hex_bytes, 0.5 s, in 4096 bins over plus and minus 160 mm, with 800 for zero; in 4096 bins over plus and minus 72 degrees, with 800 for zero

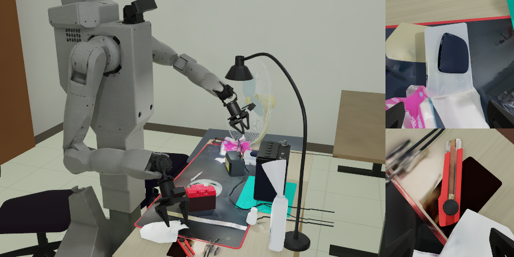R -56 832 1314, 29 78 -56, -89 0 -46, 69. L 259 730 1985, 48 84 -25, -45 -1 -89, 75. Camera 896, 0 34 94, 100 0 0

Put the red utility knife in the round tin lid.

8A37B7C0B7D67FD82F61280080080080080080028E
